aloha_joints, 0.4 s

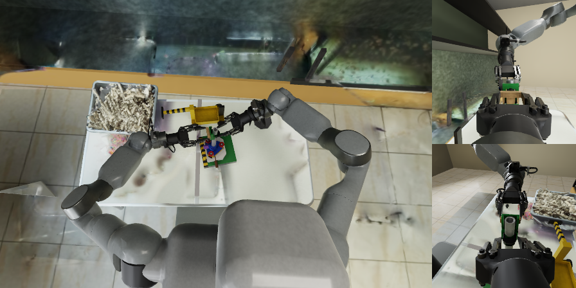R joints 19 62 -83 60 61 15 -63, 497 42 274, -27 77 -58, 94 34 1, 39. L joints 30 -40 28 -71 -55 -27 54, 481 95 292, 25 -97 -2, -97 -25 -1, 49. Camera 70 47 1388, 32 0 -95, 5 -100 1
[0.520, -0.696, 0.494, -1.247, -0.966, -0.478, 0.949, 0.55, 0.327, 1.075, -1.447, 1.039, 1.062, 0.268, -1.108, 0.43]

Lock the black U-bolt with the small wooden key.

[0.524, -0.705, 0.495, -1.229, -0.964, -0.490, 0.953, 0.07, 0.328, 1.074, -1.447, 1.039, 1.061, 0.268, -1.108, 0.44]
